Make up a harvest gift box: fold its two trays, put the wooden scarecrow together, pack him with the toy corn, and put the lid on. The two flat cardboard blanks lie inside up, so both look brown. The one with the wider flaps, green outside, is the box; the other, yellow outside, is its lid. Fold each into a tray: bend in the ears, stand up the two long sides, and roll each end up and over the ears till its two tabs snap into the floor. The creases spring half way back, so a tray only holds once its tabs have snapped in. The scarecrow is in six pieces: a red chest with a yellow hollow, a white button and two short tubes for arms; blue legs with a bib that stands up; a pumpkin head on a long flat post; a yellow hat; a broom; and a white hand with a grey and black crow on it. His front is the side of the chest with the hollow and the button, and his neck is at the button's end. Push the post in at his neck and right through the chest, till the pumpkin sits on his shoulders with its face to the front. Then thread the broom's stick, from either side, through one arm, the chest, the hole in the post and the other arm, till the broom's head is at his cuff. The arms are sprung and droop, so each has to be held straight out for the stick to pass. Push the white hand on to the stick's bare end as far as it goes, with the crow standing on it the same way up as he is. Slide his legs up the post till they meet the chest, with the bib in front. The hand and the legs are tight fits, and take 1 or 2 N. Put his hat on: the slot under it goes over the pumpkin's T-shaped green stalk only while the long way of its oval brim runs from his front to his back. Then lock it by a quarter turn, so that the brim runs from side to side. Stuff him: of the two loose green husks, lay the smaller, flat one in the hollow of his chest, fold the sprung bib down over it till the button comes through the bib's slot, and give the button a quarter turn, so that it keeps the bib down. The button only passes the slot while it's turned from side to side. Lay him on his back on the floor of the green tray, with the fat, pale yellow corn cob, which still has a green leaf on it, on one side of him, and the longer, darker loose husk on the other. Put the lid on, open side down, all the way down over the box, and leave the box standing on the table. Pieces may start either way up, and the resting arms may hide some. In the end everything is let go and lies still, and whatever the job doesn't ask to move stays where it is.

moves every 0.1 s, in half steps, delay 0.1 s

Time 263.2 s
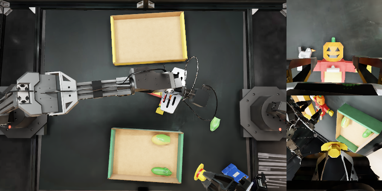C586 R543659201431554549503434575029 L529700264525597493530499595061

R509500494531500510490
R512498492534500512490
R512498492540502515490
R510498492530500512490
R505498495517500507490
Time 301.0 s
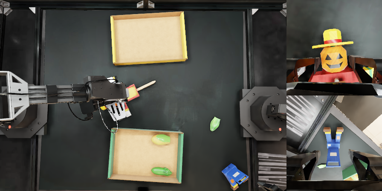C586 R589686182483597517577502564067 L470710257475596491535500406050

R491556519
R493552519 L498500500500496500500
R492556521 L496500499500490500500
R490558521 L496500499500488500500
R493544517 L496500499500490500500
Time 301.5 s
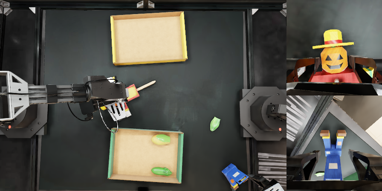C586 R587699184483597517577502564067 L469710256475596490538500407050

R495536517 L498498500500490498500
R495532517 L498498500500490498500
R497530518 L496496499500490500500
R497526516 L498494500500490498500
R497524516 L500492500500490498500
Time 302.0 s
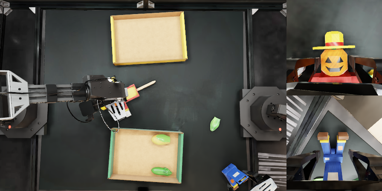C586 R586705185483597517577502564067 L468711256475596488543500410050

R498516514 L500492500500494498500
R498514514 L500492500
R498518514 L500492500
R497520516 L502492500
R499514516 L500494500
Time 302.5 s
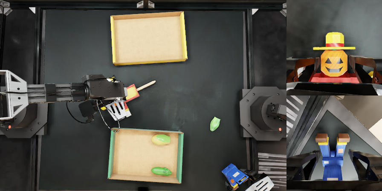C586 R586708186483597517577502564067 L468710256476596488545500411050

R500510514
R502506513
R500504512
R500504512 L500500500500500500480
R500504512 L500500500500500500480
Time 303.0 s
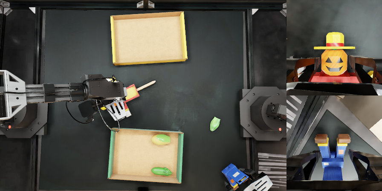C586 R586709186483597517577502564067 L468710256476596488546500411042

R500502510 L500500500500500500489
R501502506 L502500500500500500489
L500500500500500500489
hold
hold
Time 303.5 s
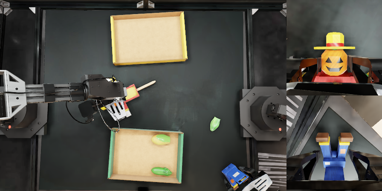C586 R586709187483597518577502564067 L468710256476596488546500411042

R500500500498500500476
R500500500498500500476
R500500500498500500486
R498498498498500500490
R500498498500500500490
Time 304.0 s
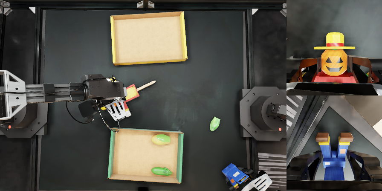C586 R586709188483597518577501564053 L468710256476596488546500411042

R500498498500500500490
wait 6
R500464498
R500430498
R501440496490544508490
R499470494485590518490
R499490494482614521490
R499496494482618523490
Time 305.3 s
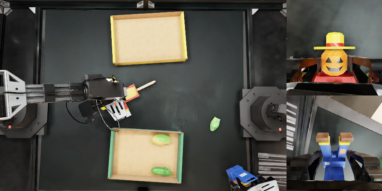C586 R586701188483597519597512522053 L468710256476596488546500411042

R499498494482620523490
R497500493482618523490
R497502493482618523490
R497502493482618523490
R497502495484618523490
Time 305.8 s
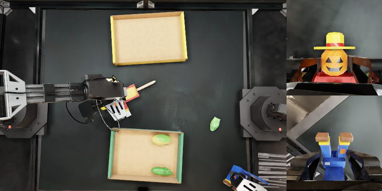C586 R586700188485597520567525430053 L468710256476596488546500411042

R497502493484618522490
R497502493482618523490
R497502495482620523490
R496502497484618523490
R496500499484618523490
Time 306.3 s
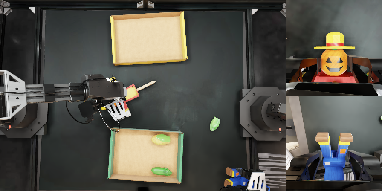C586 R585700188487597520474516405053 L468710256476596488546500411042

R498500500484618523490
R498500500484618523490
R481500525490586512490
R466500555494554501490
R466500555497532495490
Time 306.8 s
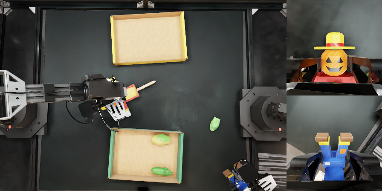C586 R583700191490598518413501450053 L468710256476596488546500411042

R469502551497528495490
R473502548497526495490
R475502546497524495490
R484502534498516498490
R489504527498512498490
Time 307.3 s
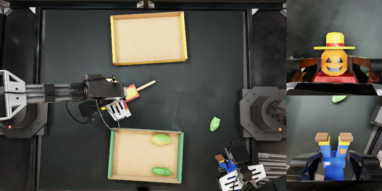C586 R576700200497599516405502470053 L468710256476596488546500411042

R491504525498512498490
R490504525498512498490
R490504523500510498490
R493504519500508498490
R495504517500508498490
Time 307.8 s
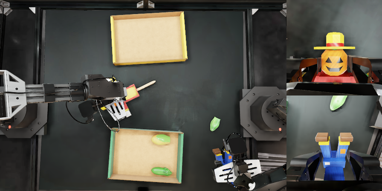C586 R573699204499599514402502478053 L468710256476596488546500411042

R495504519500508498490
R495504519500508498490
R498504514
R501504508
R503504505
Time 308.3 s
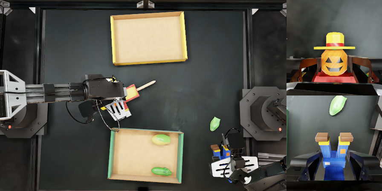C586 R572699207500599513401502484053 L468710256476596488546500411042

R503504505
R504504503
R504504503
R504504503
R502504502
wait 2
R486502524498514498490
R469500547494530497490
R458500564492544497490
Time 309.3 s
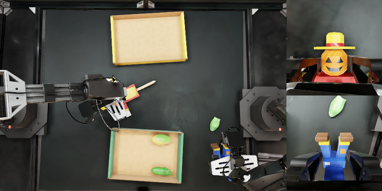C586 R570700211503599513401504490053 L468710256476596488546500411042

R454496563490546500490
R457496561488546500490
R457496561487544502490
R454496563489546502490
R454496565489546502490
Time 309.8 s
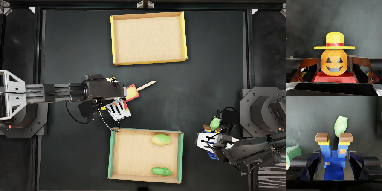C586 R561700226506600504403505525053 L468710256476596488546500411042

R452494565489544504490
R446492563489542506490
R458494543493530505490
R456494543493528507490
R451494548493530507490
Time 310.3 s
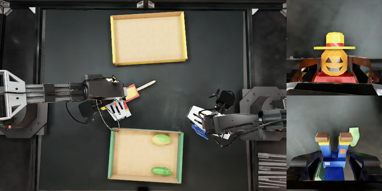C586 R553700238505600496413506550053 L468710256476596488546500411042

R455494549493528507490
R454494555495530507490
R449494558494530509490
R449494558494528509490
R444492563494528511490
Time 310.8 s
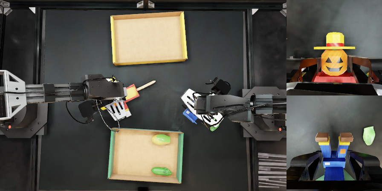C586 R545700251500600492427505568053 L468710256476596488546500411042

R444490565494528511490
R441492569494528513490
R457492549496520509490
R457492549496518509490
R448490554498518514490
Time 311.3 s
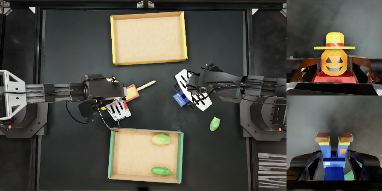C586 R536700263493599488439505579053 L468710256476596488546500411042

R443490569498522514490
R456490553498518512490
R454492553498516512490
R450496554498514512490
R447496560500516512490
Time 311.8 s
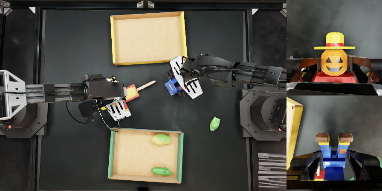C586 R528701275485598488449503586053 L468710256476596488546500411042

R456494555500514512490
R465504534501508508490
R476514520501504506490
R482516509
R482512507
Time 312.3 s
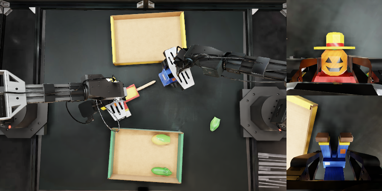C586 R523705282482598488454502589053 L468710256476596488546500411042

R485506505
R489504506
R489506504
R489508504
R491510505
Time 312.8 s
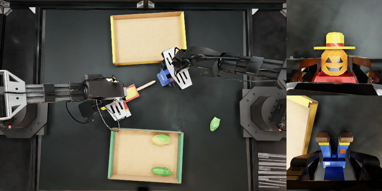C586 R522709282481598488453502588053 L468710256476596488546500411042

R491502505
R493498505
R493498503
R495498503
R495498503
R493498503
R493498503
R495498503
R495498503
R493498503
R493498503
R493494505500500500505
R491494505
R487494504
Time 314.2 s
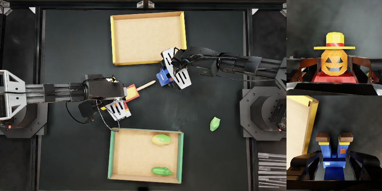C586 R522709282482598488453502588053 L468710256476596488546500411042

R486496501
R486496501
R484496501
R482496499
R482496497
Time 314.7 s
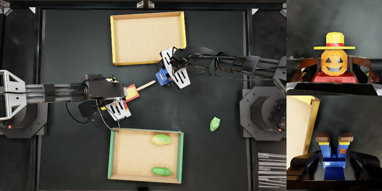C586 R521709283482598488453502588053 L468710256476596488546500411042

R479494494
R477494492
R474494487
R472494485
R476494488
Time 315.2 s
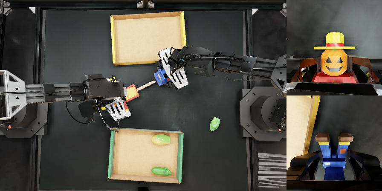C586 R519709282482598488454502589053 L468710256476596488546500411042

R476492486
R475492483
R476492486
R480492488
R483492491
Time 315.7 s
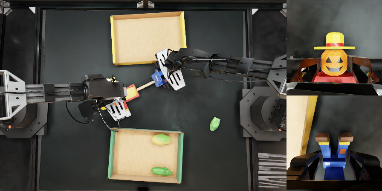C586 R517709281482598488454502589053 L468710256476596488546500411042

R485492491
R485492491
R485492491
R489494494
R492492499
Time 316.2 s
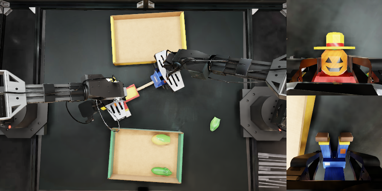C586 R516709280482598488453502588053 L468710256476596488546500411042

R492492499
R492492499
R496494501
R498496500
R498496500
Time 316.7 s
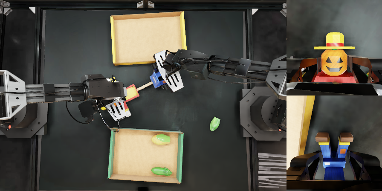C586 R515709280481598488453502588053 L468710256476596487546500411042

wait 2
R485498493
R470498485500500502500
R463500481
R465504482
R466504484
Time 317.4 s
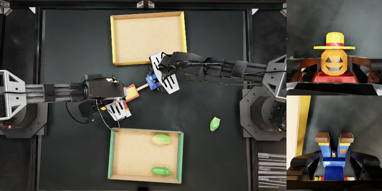C586 R509708277480597489454501589053 L468710256476596487546500411042

R466504484
R465504482
R459500477 L504500503
R473500483
R477500484
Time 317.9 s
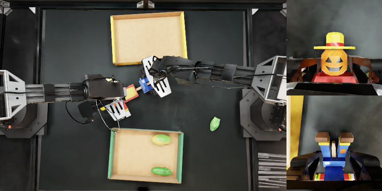C586 R504708275481597489454501589053 L468710256476596487546500411042

R475500483 L504500501
R473500483
R480500486
R484500489 L507500505500500498490
R486502489 L511500508503500496490
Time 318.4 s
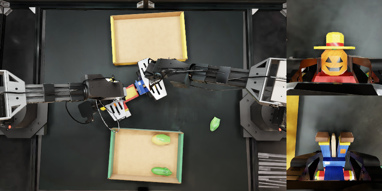C586 R500708273481597488454502589053 L468710256476596487546500411042

R482498487497500504500 L512500510503500494490
R482496485 L514500513503500494490
R484496485497500506500 L516498513503500492490
R485496483497500506500 L516498513505500493490
R485496483 L516500513505500495490
